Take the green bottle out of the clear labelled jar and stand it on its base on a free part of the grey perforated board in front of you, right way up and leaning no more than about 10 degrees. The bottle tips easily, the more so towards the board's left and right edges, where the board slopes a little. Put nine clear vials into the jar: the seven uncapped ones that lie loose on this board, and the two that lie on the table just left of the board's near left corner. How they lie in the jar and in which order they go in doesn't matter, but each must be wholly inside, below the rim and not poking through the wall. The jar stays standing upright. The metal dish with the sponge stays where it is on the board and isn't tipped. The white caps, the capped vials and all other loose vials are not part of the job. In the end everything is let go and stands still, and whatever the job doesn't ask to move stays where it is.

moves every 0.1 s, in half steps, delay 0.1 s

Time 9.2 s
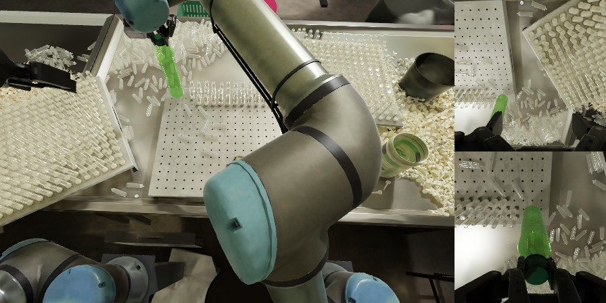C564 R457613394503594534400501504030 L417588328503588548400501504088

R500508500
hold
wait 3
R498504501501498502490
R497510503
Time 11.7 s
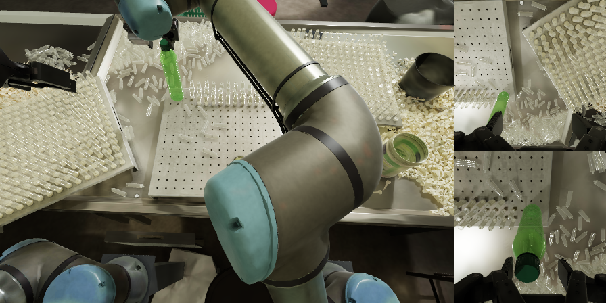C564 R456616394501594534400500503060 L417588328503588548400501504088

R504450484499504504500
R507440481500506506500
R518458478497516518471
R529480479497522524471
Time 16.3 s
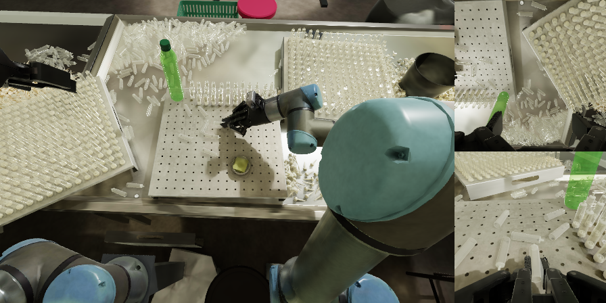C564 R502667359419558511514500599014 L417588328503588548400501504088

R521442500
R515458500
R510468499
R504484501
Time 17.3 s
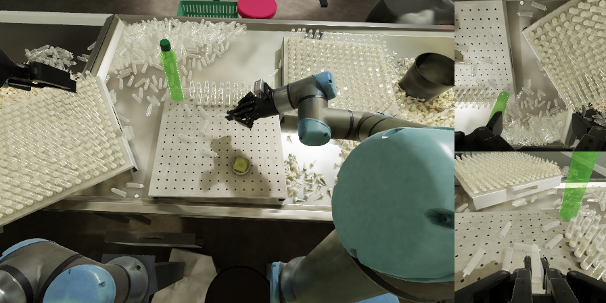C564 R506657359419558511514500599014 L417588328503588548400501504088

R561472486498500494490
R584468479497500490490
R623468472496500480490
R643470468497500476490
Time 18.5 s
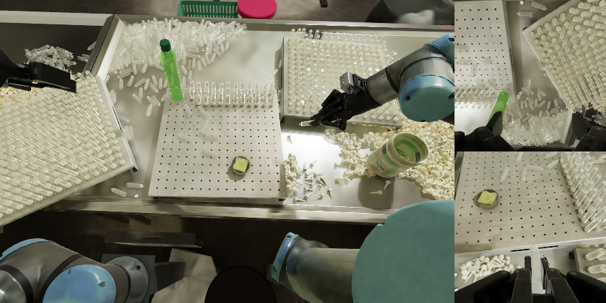C564 R572643344448585507514500599014 L417588328503588548400501504088

R665476464494500466490
R666474461497500468490
R664474462497500468490
R664474462497500468490
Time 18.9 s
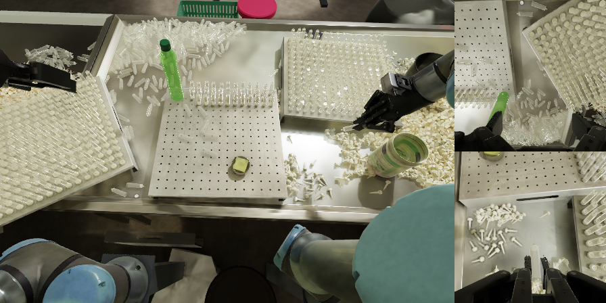C564 R605638336470595504514500599014 L417588328503588548400501504088

R657476466495500468490
R651478466495500468490
R629492472496500474490
R614504475498500478490
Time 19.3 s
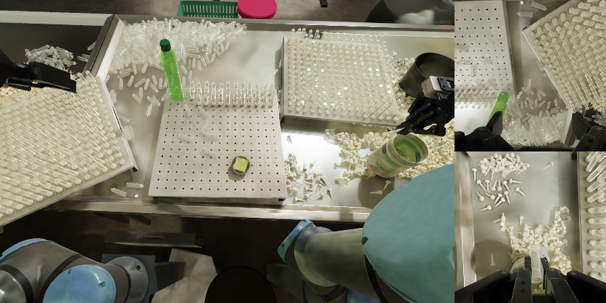C564 R633634330489599502514500599014 L417588328503588548400501504088

R582536482497500484490
R563560486496500487490
R531592491498500492490
R517604495
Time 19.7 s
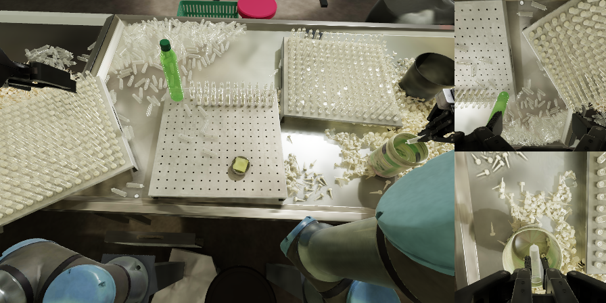C564 R647641327500600500514500599014 L417588328503588548400501504088

R503598497
R502584499
R500568500
R499562498
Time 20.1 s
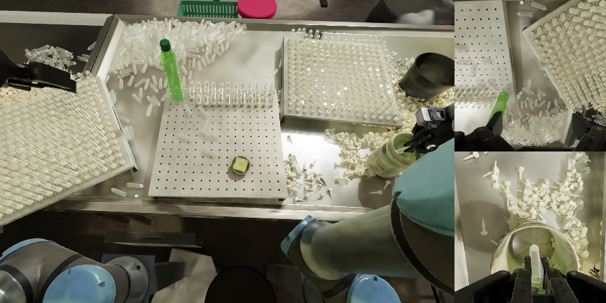C564 R649657327501600500514500599014 L417588328503588548400501504088

R499548498
R499538498
R500520500
R500510500
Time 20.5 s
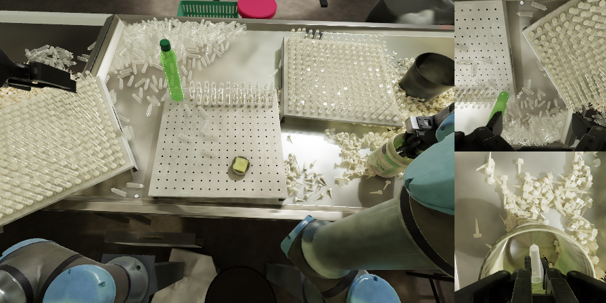C564 R649665326500600500514500599014 L417588328503588548400501504088

hold
hold
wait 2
R500502500500500500514
R500500500500500500507
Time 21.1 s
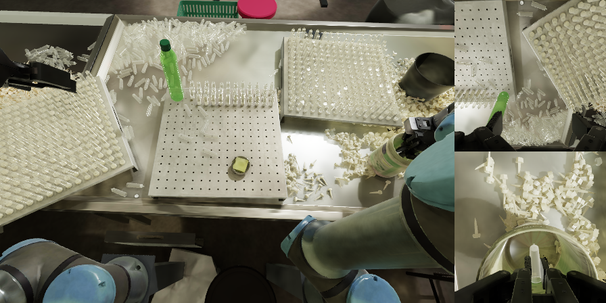C564 R649666326500600500514500599014 L417588328503588548400501504088

R499500498500500500507
hold
R499486498
R500468500
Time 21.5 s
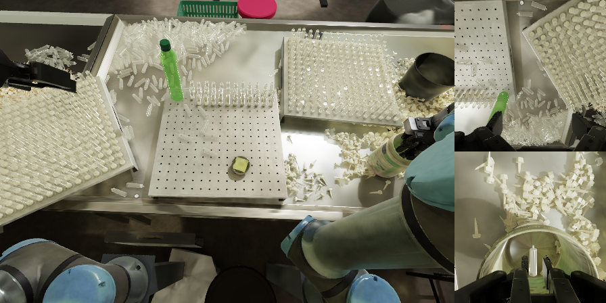C564 R649666326500600500514500599021 L417588328503588548400501504088

R500434500
R501412502
R498388501
R496380501
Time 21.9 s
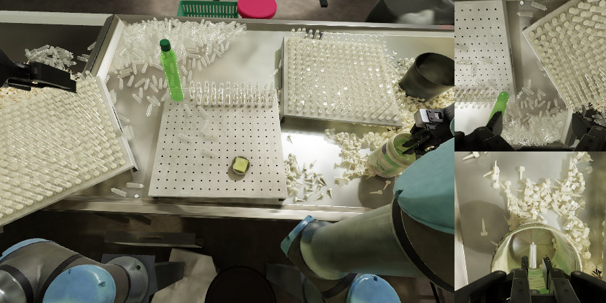C564 R649655326500600500514500599021 L417588328503588548400501504088

R478390502501502504500
R464410506502502506500
R432446510505502511510
R412468511506502513510
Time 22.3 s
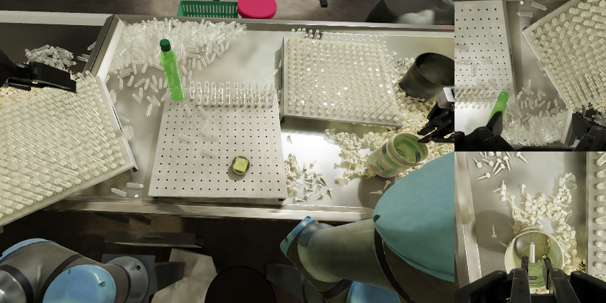C564 R645638326498600500515500599021 L417588328503588548400501504088

R376498512508506519509
R358514515509506522500
R342524515509506524500
R340522516509506524500
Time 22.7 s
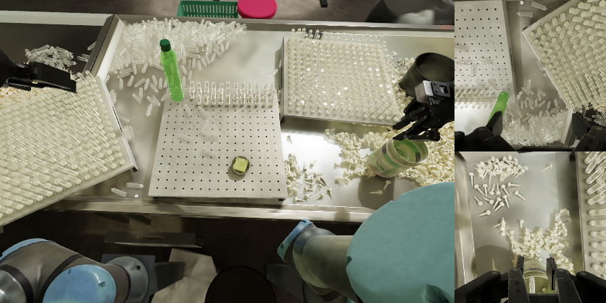C564 R626635329488599505518497598031 L417588328503588548400501504088

R336522515507506525500
R338522517507506525500
R339524518507506525500
R338522517509508524500
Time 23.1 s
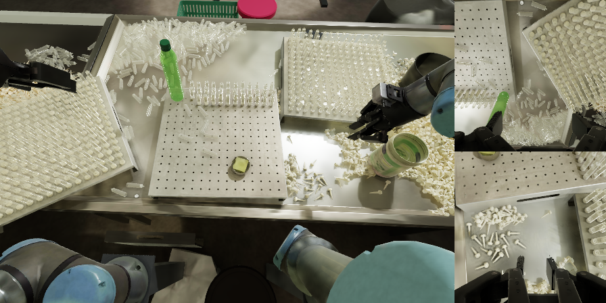C564 R593640332471595511522495597031 L417588328503588548400501504088

R338522517510506526500
R338522517508506527500
R338522517506506527500
R338524517505506526500
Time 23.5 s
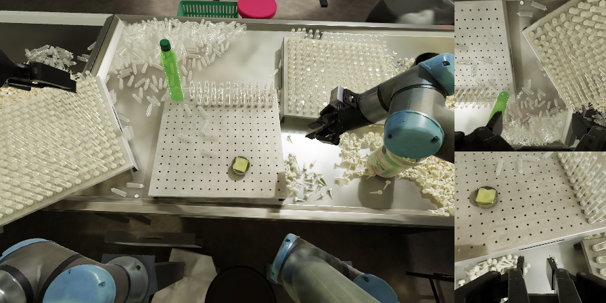C564 R564644335457588518527494596031 L417588328503588548400501504088

R338524517507506525500
R338524517507506525500
R337522515506506527500
R337522515506504527500
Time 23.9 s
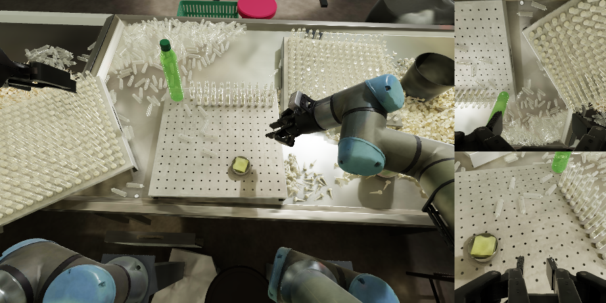C564 R539648338446581523532494595031 L417588328503588548400501504088

R339524514504504528500
R339524514505504526500
R345524512504504526500
R349522511505504524500
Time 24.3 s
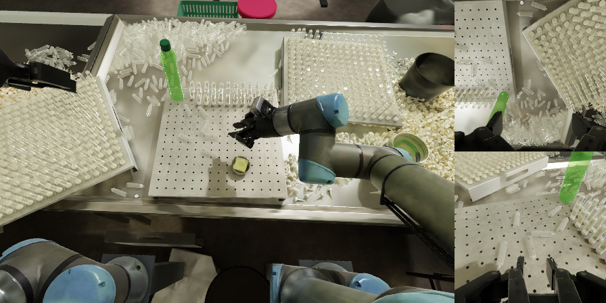C564 R506653342433568528536497593031 L417588328503588548400501504088

R367526510502502520500
R383526512503502516500
R411528510501502510500
R427528507502502508500
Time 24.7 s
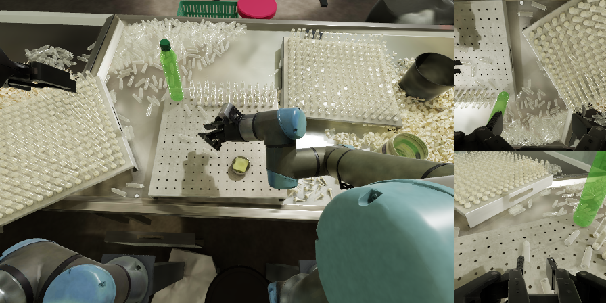C564 R483657344425559531537499593031 L417588328503588548400501504088

R454522505
R466516504
R484506503
R492502500
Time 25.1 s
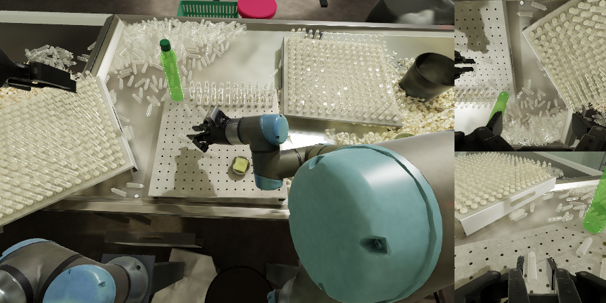C564 R475661345424557532538499592031 L417588328503588548400501504088

hold
hold
R496510501
R490520503
R485536505498498499500
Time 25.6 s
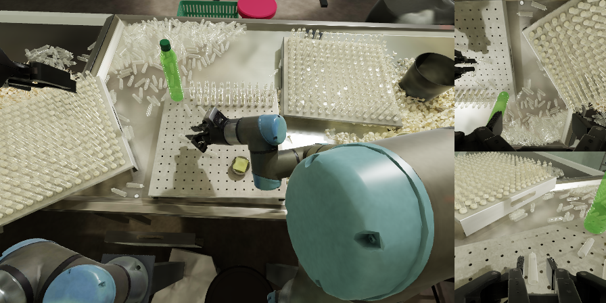C564 R474662345424557532538499592031 L417588328503588548400501504088

R481542508
R485538506
R489532505
R492520502
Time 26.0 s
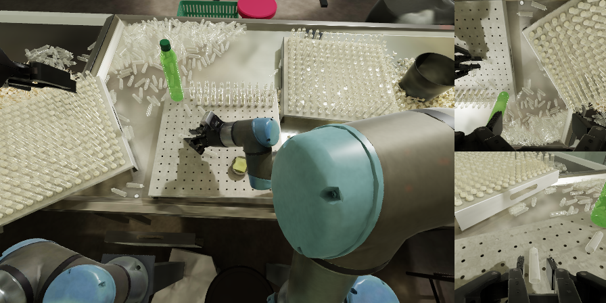C564 R471669346424558530537500593031 L417588328503588548400501504088

R492518502
R494510502
R498506501
R500500500500500500469
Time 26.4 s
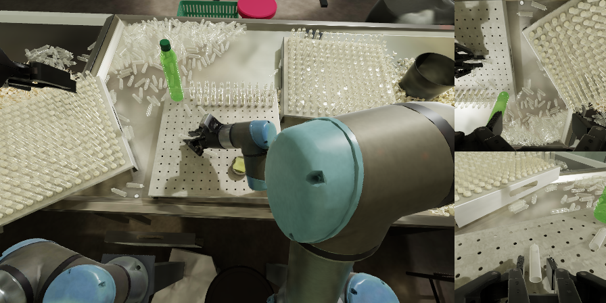C564 R470672346424558530537500593031 L417588328503588548400501504088

R500500500500500500469
R500500500500500500471
R500500500500500500486
R504488499500500500486
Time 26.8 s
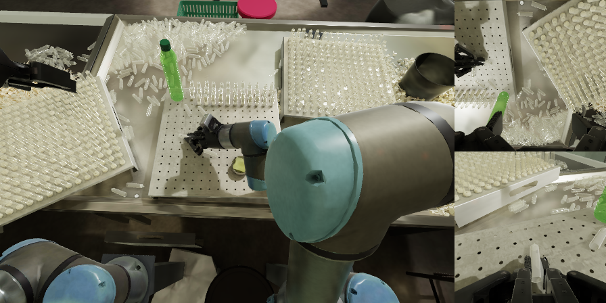C564 R470672346424558530537500593014 L417588328503588548400501504088

R508476498500500500486
R515454494
R521440492
R522436491
R519444494
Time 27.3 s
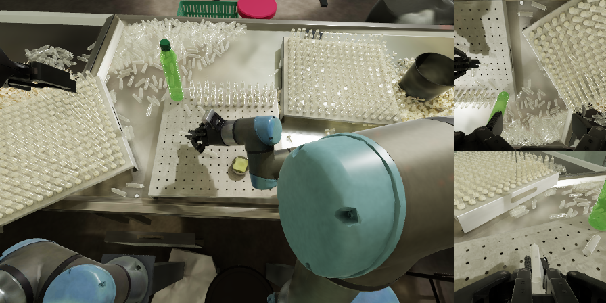C564 R473664345424558530537500593014 L417588328503588548400501504088

R513460494
R509472495
R505486496
R502494499
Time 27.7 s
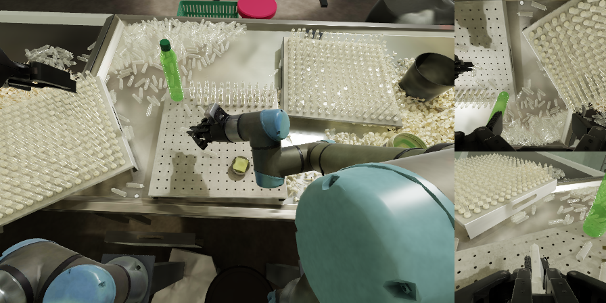C564 R475657344424558530537500593014 L417588328503588548400501504088

hold
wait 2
R515492500
R529484498
R563472494499500496490
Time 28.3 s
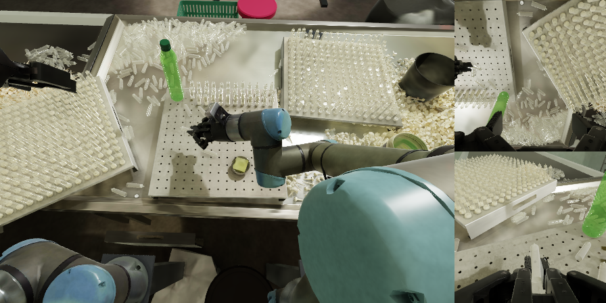C564 R476656344424558530537500593014 L417588328503588548400501504088

R585468492498500492490
R624466488495500485490
R644472485492500481490
R662476483491500478490
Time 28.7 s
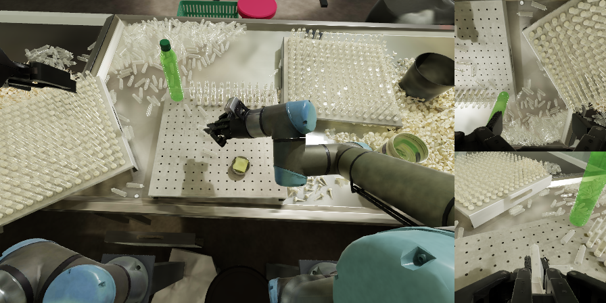C564 R493651342428563529537500593014 L417588328503588548400501504088

R664480483491500476490
R664480485490500474490
R664478485490500474490
R664478485491500476490
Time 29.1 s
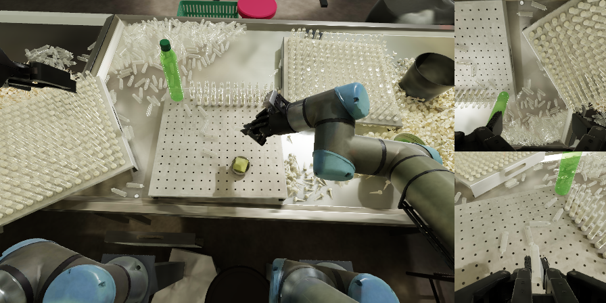C564 R523647339439575524537501593014 L417588328503588548400501504088

R666478484493500475490
R666478484492500473490
R666480484490500474490
R666480484490500474490
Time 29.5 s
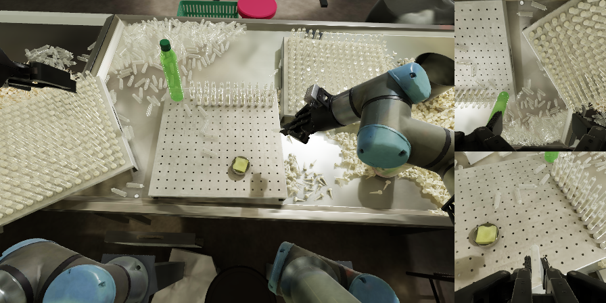C564 R549644336450584520537500593014 L417588328503588548400501504088

R666480484491500476490
R666478484490500474490
R666478482488500474490
R666480482488500474490
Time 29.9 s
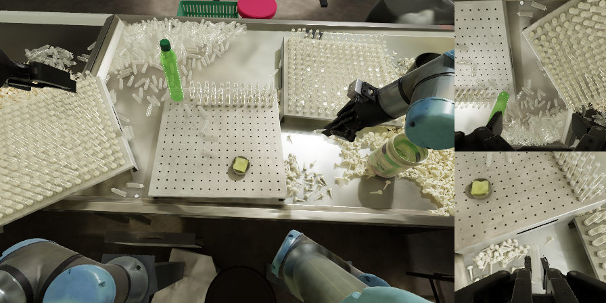C564 R582640333466593514537500593014 L417588328503588548400501504088

R666480482491500476490
R666480484491500476490
R666480482491500476490
R658480485489500476490
